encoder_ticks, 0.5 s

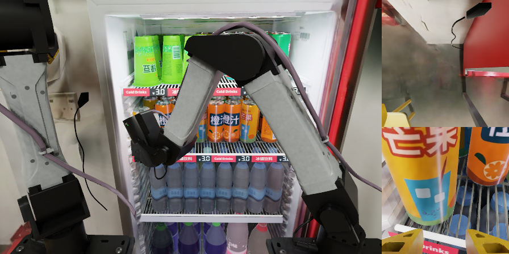R joints 60 125 60 37 43 20, 347 148 37, 91 22 -35, 24 -97 1, 30. L joints 41 89 110 -87 17 37, 270 402 308, 48 4 -87, 3 -100 -3, 94. Camera -310 2 371, 93 3 -38, 3 -100 -1
2729,3473,2726,2471,2536,2271,30,2518,3062,3301,1053,2246,2464,94

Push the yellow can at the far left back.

2745,3493,2753,2462,2548,2280,31,2518,3062,3301,1053,2246,2464,94
